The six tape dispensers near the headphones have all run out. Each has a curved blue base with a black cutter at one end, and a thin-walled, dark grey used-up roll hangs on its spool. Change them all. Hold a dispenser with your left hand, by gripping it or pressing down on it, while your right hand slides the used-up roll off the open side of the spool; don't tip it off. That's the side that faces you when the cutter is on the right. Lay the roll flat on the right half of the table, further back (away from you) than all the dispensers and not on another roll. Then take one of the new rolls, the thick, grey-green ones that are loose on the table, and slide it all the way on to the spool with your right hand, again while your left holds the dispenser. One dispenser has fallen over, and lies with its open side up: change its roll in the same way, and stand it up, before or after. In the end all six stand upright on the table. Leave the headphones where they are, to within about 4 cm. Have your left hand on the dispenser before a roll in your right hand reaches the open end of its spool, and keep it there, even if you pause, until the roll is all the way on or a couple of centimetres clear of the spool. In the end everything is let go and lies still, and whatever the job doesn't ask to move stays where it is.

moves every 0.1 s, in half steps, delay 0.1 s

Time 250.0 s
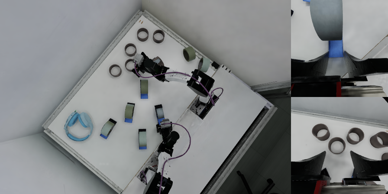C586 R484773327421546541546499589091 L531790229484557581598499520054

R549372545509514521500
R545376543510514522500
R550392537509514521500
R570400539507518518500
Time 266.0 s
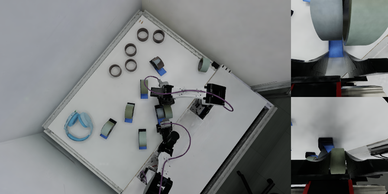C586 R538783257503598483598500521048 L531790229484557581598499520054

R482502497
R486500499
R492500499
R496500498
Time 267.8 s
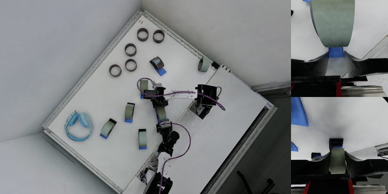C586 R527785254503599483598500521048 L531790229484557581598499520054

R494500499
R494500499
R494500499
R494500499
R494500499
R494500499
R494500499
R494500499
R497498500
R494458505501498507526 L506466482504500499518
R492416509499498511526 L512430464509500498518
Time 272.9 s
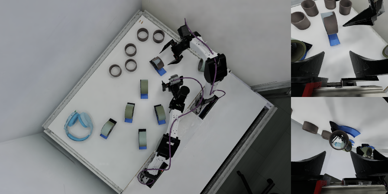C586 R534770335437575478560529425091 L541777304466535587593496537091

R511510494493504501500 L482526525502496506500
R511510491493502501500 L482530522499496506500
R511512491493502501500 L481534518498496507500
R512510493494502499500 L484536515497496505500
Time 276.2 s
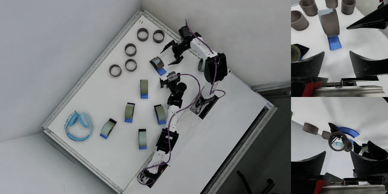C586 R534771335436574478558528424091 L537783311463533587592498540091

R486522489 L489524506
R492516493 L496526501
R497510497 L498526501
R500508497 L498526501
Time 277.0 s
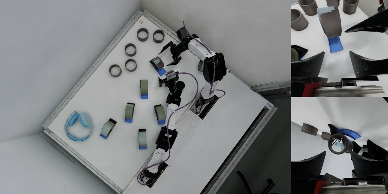C586 R532774334436573478558528424091 L535787313462533586591499541091

L494504515
L497504518
L499508511
L498510510
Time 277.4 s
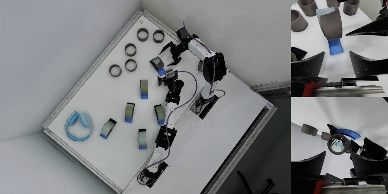C586 R532774334436573478558527423091 L534787316461533586591498541091

L496512511
L497510515
L497508513
L498506507
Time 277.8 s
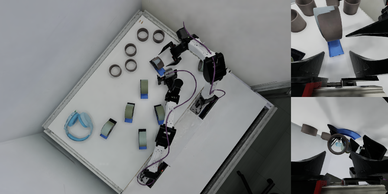C586 R532774334436573477558527423091 L533789317462533586591498541091

hold
hold
L503496503
L503498503
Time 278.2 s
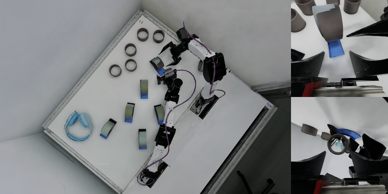C586 R532774334436573477558527423091 L533790318462533586591499541091

hold
L501498502500502500480
L500500500500502500480
L500500500500500500485
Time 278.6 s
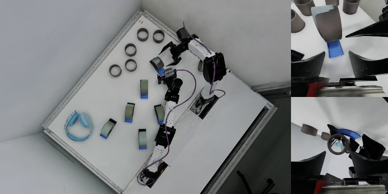C586 R532774334436574478558527423091 L533789318463533587592498540079

hold
hold
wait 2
L499500498500500500460
L499500498500500500460
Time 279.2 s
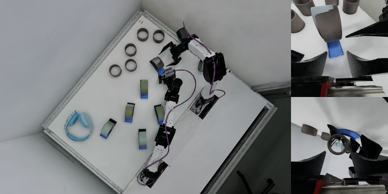C586 R532774334436574478558527423091 L533790318463533587592499540066

L499500498500500500470
L499500498500500500474
L499500498500500500474
L499500498500500500474
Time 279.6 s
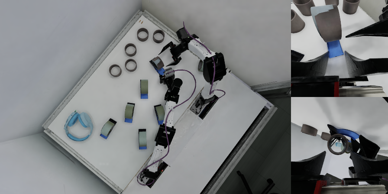C586 R532774334436574478558527423091 L533790318463533587592499540057

hold
hold
hold
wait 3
R492510496
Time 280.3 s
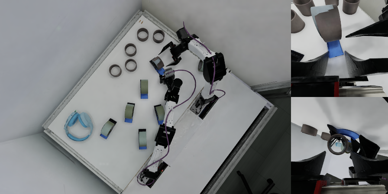C586 R532774334436574478558527423091 L533790318463533587592498540057

R481520492
R474530490
R470536488
R468536492
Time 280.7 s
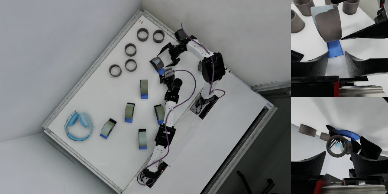C586 R530777332437574477559526424091 L533790318463533587592498540057

R469534497
R478522502
R488512504
R496504508
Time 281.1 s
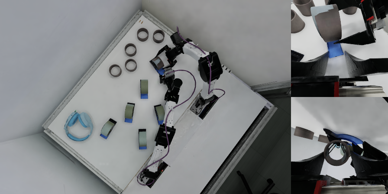C586 R525781331437574476559526424091 L533790318463533587592498540057

R499502506
hold
hold
R501498502500500500487
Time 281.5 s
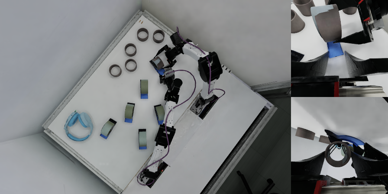C586 R525782331436574477558527423091 L533790318463533587592498540057

R500498500500500500487
R500498500500500500490
R500498500500500500495
hold
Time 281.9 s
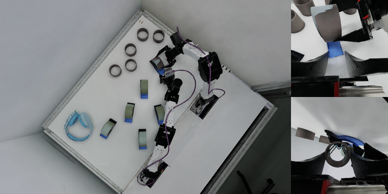C586 R525782331436574477558527423082 L533790318463533587592498540057

hold
R500498500500500500506
hold
R519496513
R537496527
R553494540
R563494549
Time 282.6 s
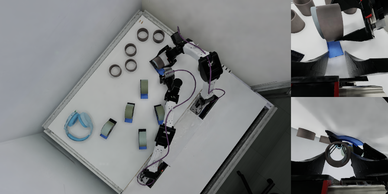C586 R527782333436574478557527423082 L533790318463533587592499540057

R562492545
R559490537
R551448518517500499500
R547408498530506496500
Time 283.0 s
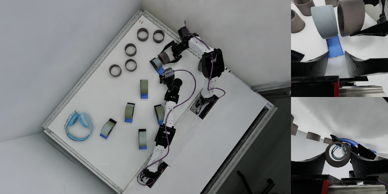C586 R536781341436574480556527422082 L533790318463533587592499540057

R545394479541510490500
R543386480551512487500
R536406497553508483500
R528436503549506478500
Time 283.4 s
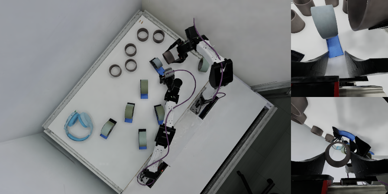C586 R543767338439579497555539426082 L533790318463533587592499540057

R506468521544496475500
R489486527540486473500
R467492539538474474500
R456486554539466479500
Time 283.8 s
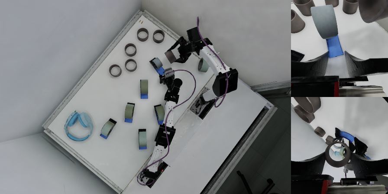C586 R544761339448584511560546435082 L533790318463533587592499540057

R448488560538460480500
R449492554533456481500
R447492548533454481500
R444492545532452482500
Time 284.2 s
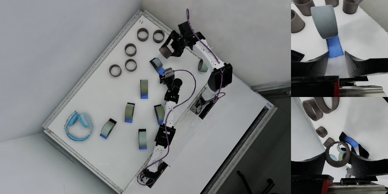C586 R535759348452586516574550455082 L533790318463533587592499540057

R446494541532452482500
R446498538532450482500
R452502533533450481500
R456504528535452479500
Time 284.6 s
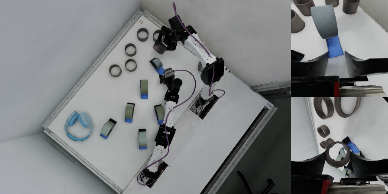C586 R525758354454587518585549479082 L533790318463533587592499540057

R459508523535452479500
R461510521536454481500
R462516520539454481500
R464522522539454481500
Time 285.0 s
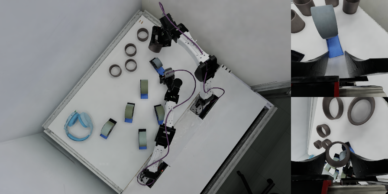C586 R517760357456588520590543505082 L533790318463533587592499540057

R460526524542454482500
R453526531544454485500
R450530533546454486500
R445530534547454488500
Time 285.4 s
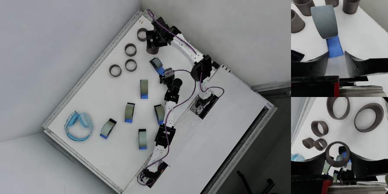C586 R512766356461589522590532529082 L533790318463533587592499540057

R446534536548454489500
R448534537546456491500
R461524534539466494500
R470528532535470492500
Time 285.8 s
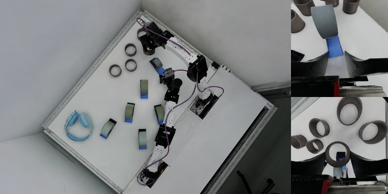C586 R506772357460587528583521552082 L533790318463533587592499540057

R477530529531474493500
R479528528529476492500
R478526523526478494500
R481516521522484498500
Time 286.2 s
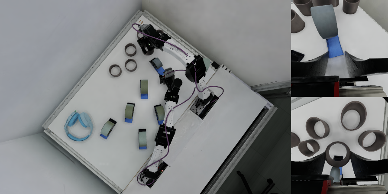C586 R504776359460586532576512563082 L533790318463533587592499540057

R482510522524482498500
R482506522529480497500
R484506521526482497500
R484504518520486499500
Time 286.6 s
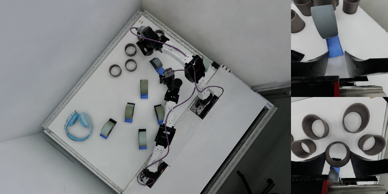C586 R503780359460585534572506570082 L533790318463533587592499540057

R484500518517492502500
R488498520513496503500
R491500518511498501500
R490498516510498502500
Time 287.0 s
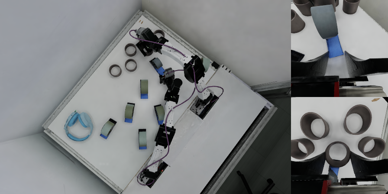C586 R502781359460585535569503572082 L533790318463533587592499540057

R490496516510498502500
R490496516510498502500
R490496516510498502500
R491498515508498501500
R492500509506498501500
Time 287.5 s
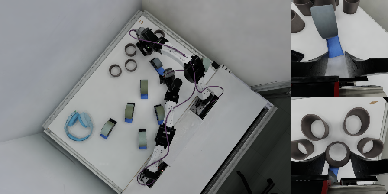C586 R502781361459584537569501573082 L533790318463533587592499540057

R497502505
hold
hold
R497496500
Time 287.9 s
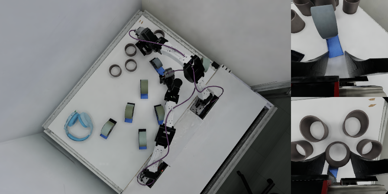C586 R501781361459583538568500573082 L533790318463533587592499540057

R499496498
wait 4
R500508500
R498516501
R498522501
R500524500
R505530496
